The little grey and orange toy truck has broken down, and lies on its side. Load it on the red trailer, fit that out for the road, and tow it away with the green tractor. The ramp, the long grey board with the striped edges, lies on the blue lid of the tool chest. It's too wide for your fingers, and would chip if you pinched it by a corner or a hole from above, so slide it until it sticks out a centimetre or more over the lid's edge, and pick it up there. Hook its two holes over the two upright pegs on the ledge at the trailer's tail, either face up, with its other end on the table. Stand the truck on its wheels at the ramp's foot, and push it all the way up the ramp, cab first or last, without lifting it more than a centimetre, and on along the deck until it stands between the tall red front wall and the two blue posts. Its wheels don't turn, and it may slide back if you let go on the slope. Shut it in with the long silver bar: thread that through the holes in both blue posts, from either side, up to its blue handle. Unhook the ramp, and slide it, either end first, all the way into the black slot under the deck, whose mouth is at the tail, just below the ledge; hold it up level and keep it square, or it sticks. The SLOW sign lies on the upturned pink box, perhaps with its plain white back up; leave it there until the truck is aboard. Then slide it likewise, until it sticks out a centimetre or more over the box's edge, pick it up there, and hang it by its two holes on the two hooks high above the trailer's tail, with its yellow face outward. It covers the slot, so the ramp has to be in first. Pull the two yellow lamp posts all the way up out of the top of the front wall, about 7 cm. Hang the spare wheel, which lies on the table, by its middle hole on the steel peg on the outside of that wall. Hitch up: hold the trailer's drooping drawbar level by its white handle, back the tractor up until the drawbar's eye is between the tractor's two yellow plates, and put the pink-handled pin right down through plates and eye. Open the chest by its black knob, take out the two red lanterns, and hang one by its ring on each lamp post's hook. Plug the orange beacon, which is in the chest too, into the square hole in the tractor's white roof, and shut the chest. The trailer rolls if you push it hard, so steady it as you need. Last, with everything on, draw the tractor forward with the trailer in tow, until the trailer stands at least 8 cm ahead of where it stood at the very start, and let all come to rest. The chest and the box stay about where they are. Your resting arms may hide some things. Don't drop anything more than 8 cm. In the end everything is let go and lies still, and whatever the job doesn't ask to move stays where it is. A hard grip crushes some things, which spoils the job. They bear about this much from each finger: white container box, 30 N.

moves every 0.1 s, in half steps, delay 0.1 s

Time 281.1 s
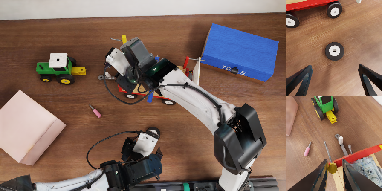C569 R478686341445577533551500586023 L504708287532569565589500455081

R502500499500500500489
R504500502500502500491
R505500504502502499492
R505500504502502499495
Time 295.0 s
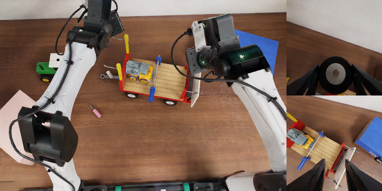C569 R538659344482582554595501530035 L471665381504567574592469523055

L463510513484486472500
L459512504479486469500
L453514498475482464500
L442516496474476462500
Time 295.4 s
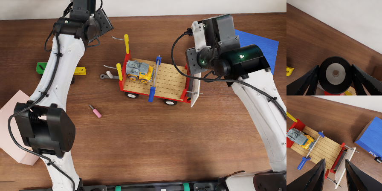C569 R538659344482582554595501530035 L460670380507578562584462538055

L452516489474476462500
L465516488475476459500
L486524483475480459500
L501532480473482458500
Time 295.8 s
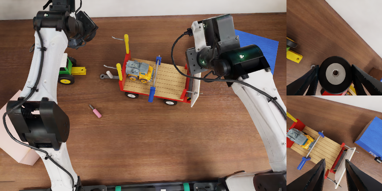C569 R538659344482582554595501530035 L452673376512585551572458554055

L519538475471484457500
L529542475468486457500
L534540475468484457500
L532538476468484457500
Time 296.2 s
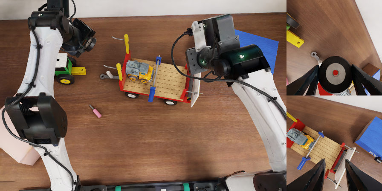C569 R538659344482582554595501530035 L453681369527590534557457570055

L532532473469482458500
L531532471466482458500
L532534469462480458500
L532540466457480459500
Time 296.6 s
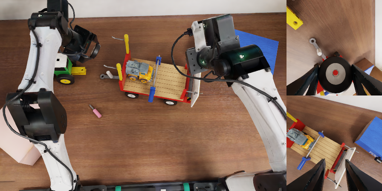C569 R538659344482582554595501530035 L457685364541589522544460581055

L531536467459478461500
L530528470459478461500
L531528471464480464500
L531534479470482470500
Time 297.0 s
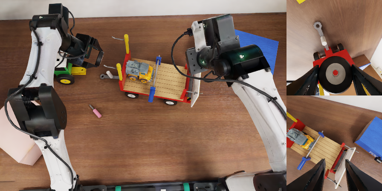C569 R538659344482582554595501530035 L461689359553584510530471591055

L531534481473486475500
L528532491482490481500
L525528498488494486500
L523528499490496490500
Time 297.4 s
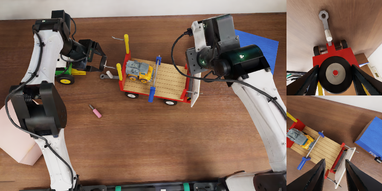C569 R538659344482582554595501530035 L463692357559581506523476594055

L522528500492496491500
L523530499493498493500
L527530496491498494500
L525524495491500494500
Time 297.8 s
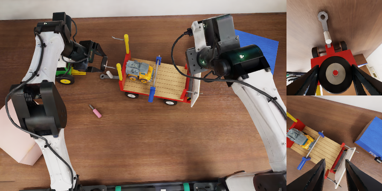C569 R538659344482582554595501530035 L464695357560580507521476595055

L523520494491500494500
L518518495494500495500
L517518496494500495500
L517516496494500495500
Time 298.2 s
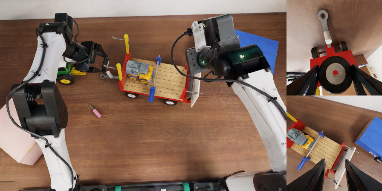C569 R538659344482582554595501530035 L465696357560580506521477595055

L517514496494500495500
L515512497494500495500
L511510498495500496500
L504504499
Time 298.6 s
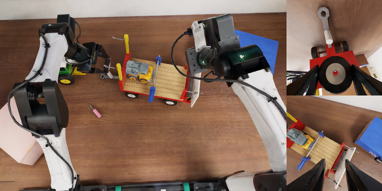C569 R538659344482582554595501530035 L467697357561579504520479596055

hold
hold
hold
L509502499
L515502497501502497500
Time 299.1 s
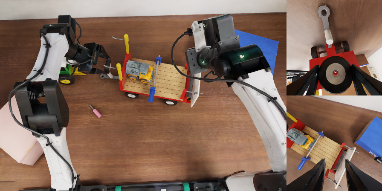C569 R538659344482582554595501530035 L467697357562579504520479596055

L519504496
L515498497
L513498498
L513498498501500497500
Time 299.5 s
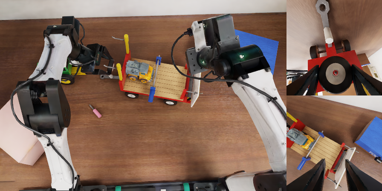C569 R538659344482582554595501530035 L470699356563578503521479596055

L515498497
L515496497499502496500
L511494498
L504492499
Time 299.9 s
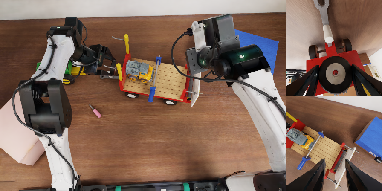C569 R538659344482582554595501530035 L472699356564577502521479596055

L501494502
L500494500
L501494502
L500494500
L499494503
L499494503
L499494503
L499494503
L499494503
L501494504
L499496503
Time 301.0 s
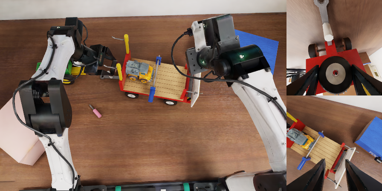C569 R538659344482582554595501530035 L472699356564576503521479596055

hold
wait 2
L506500498
L512500497
L517502493498500497500
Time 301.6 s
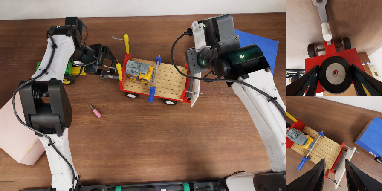C569 R538659344482582554595501530035 L473698356564576502521479595055

L514502493
L508502494
L505502494
L505502494
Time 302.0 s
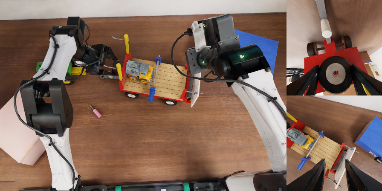C569 R538659344482582554595501530035 L474698356565576502522479595055

L505502494
L505502494
L504502495
L501500494
hold
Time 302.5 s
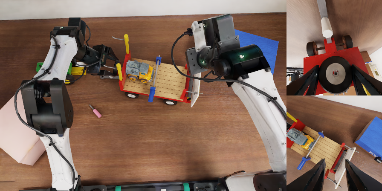C569 R538659344482582554595501530035 L475699355566575501521480596055

L498498497
L496498498
L496498498
L501498497
L508498497501502502500
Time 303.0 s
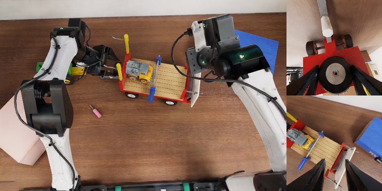C569 R538659344482582554595501530035 L475699355567574502520480596055

L513500498
L518500498
L517500496502502499500
L511498498
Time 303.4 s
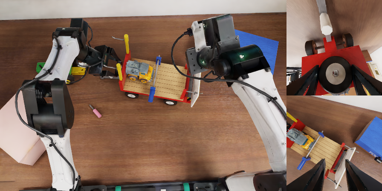C569 R538659344482582554595501530035 L477699355567575502521479595055

L506498498
L506498498
L506498498
L506498498
L506498498
L506498498
L506498498
L506498498
L504498499
L504498499
L504498499
L504498499
L509498499
L513500498498500497500
L512500497
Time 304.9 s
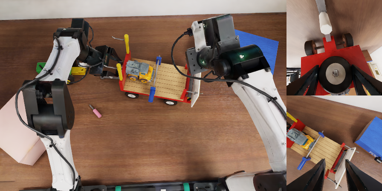C569 R538659344482582554595501530035 L477699355566575502521479595055

L512500497
L508500497
L503500498
hold
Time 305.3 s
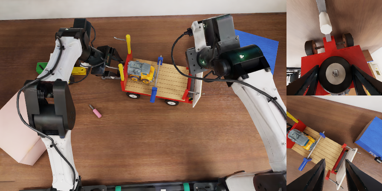C569 R538659344482582554595501530035 L479699355566575501522479595055

hold
hold
R489512488500500493500 L502500499499500496514
R477526477503502486500 L502500499499500496514
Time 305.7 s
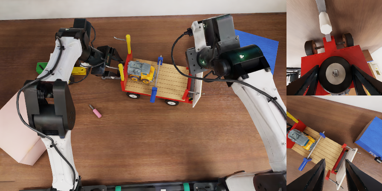C569 R538660345482582554595501530035 L479699354567574501522479595060

R467540462503502479500 L484484501499500498508
R465538452506504474500 L458470507
R472526449514508474500 L441456513507500507521
R478516450519510475500 L428452518515502511521
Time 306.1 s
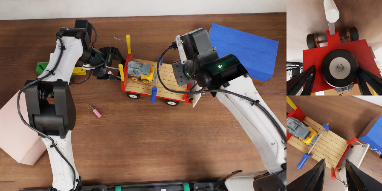C569 R529670338491585552593489534035 L480695351570572496522484596079

R485512450522510475500 L418464522528508520510
R488512450525510476500 L417474520538516530500
R492510450527510476500 L418480515544522540500
R493506451530510477500 L417480513548524545500
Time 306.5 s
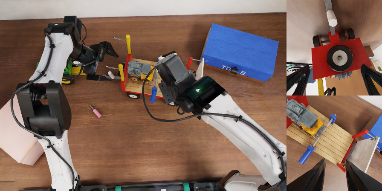C569 R524676328501581559591474534035 L472692352565576500529476593089

R481510465533510480500 L415484507546524546500
R467516477535510484500 L411496505544524547500
R479510490527512489500 L424506506529518539500
R476524500522512490500 L426506505525516536500
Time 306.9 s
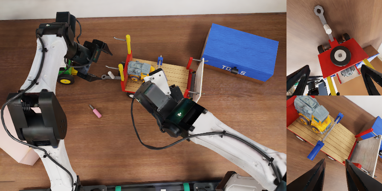C569 R517679323506573568588464530035 L466688351554583509543464583089

R464530510523512494500 L427504506528516537500
R457534508521510495500 L428500505528514537500
R457542500520510494500 L426494505530514537500
R453542498522510497500 L423494504532514539500
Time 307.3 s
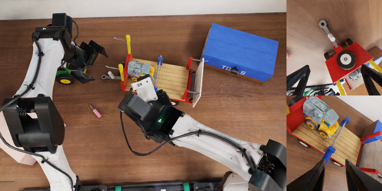C569 R508686325510565575588459523035 L461688351545588516555459573089

R457536498521508498500 L425498503526512538500
R461540493522508497500 L425498503526514538500
R459542489523508499500 L423498504527516540500
R462542487522506497500 L425498503525514536500
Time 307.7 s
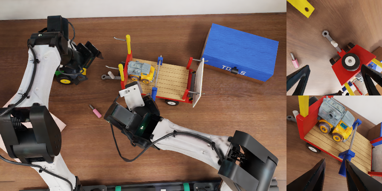C569 R499694324510558581589459518035 L456688350536590524566457562089

R465546480522506497500 L423494501526514538500
R464546479524506500500 L422494503528514541500
R468540478522506500500 L426494502524512539500
R465542485524506500500 L421492501527514542500
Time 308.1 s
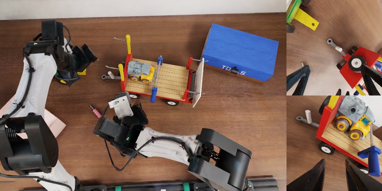C569 R491703321510551586589458515035 L451687349528590534575457550089

R457538493528508505500 L416492501530516545500
R447526514529508507500 L411492498533518548500
R440506536527508511500 L410490496534518550500
R440482558526510514500 L409490494532520551500
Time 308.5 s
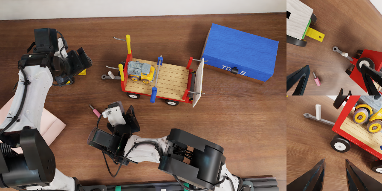C569 R482712322509542591592461509035 L444686349519586548586462534089

R446478566527510511500 L411490493532520551500
R459484571523512506500 L411492493531520552500
R472492570520514501500 L415492493528518549500
R484492552515510497500 L431494494518512541500
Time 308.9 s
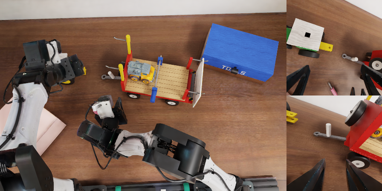C569 R473712332508532594595470502035 L435685348511577562595473517089

R486490543516510499500 L436494495516510538500
R488488540514510500500 L438494498516508535500
R489490541513510498500 L436494495517506532500
R496492537511510498500 L443494495512504528500
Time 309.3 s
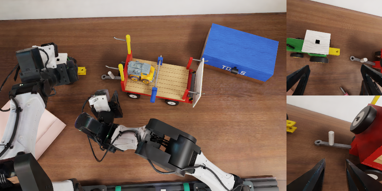C569 R470712337510527596596472498035 L431684347507573568598482508089

R497492531509510499500 L449492496512504525500
R496492527509508499500 L454492500511502524500
R495490525508508502500 L454492497510502522500
R498492526507508500500 L456492499509502520500
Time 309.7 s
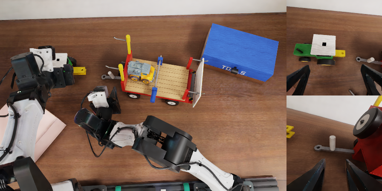C569 R468712342511523597596473495035 L428684347505568573600491502089

R498492526508508502500 L453492498511502519500
R498492526508508502500 L456492499512502521500
R501494519506508498500 L460494498507498517500
R502494513505508497500 L466494499505496514500
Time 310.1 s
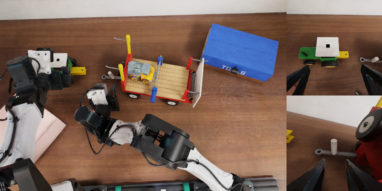C569 R468713345512521597597475493035 L426684346504565576600496498089

R501490509504506499500 L467492501503494512500
R503490508504506499500 L467492501502494511500
R503490508504506499500 L467492501502492511500
R503490508503506501500 L467494501502492511500
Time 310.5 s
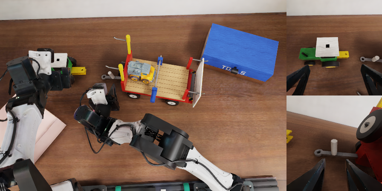C569 R467712345513521597596474492035 L425684346504564576600497497089

R502494506 L470494501501492509500
R503496505 L478496500500494507500
L486496500501496504500
L492496503
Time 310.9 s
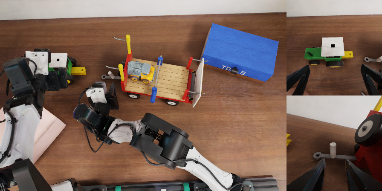C569 R468711346515519597596475490035 L422684346501564577600500499089

L495496503
L498494504
L498494504
L499494503
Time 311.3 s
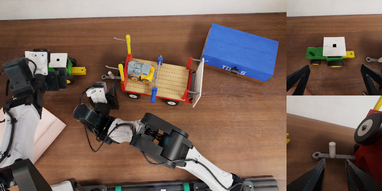C569 R468711346516520597596475490035 L422684346500564577600500500089

L499494503
L501494504
L499494503
L499494503
L499496503
L499496503
L499496503
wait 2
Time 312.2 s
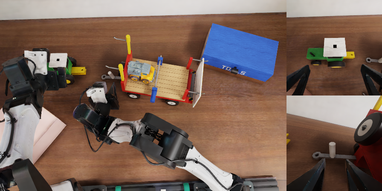C569 R468711346516520597596475490035 L421683346500564577600501500089

hold
hold
R496502512503504501500 L500514514493500500500
R495502525503510501500 L500524529486500500500
R498508540503514498500 L500544543476500500500
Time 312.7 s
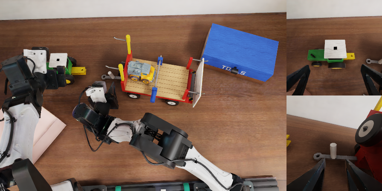C569 R466711347516519597596475489035 L420681349499564577600501501089

R507508546504516499500 L506562544470500499500
R509506535503512501500 L513552533477502499500
R513506530502508499500 L512546525483500500500
R510504529 L510540522487500499500
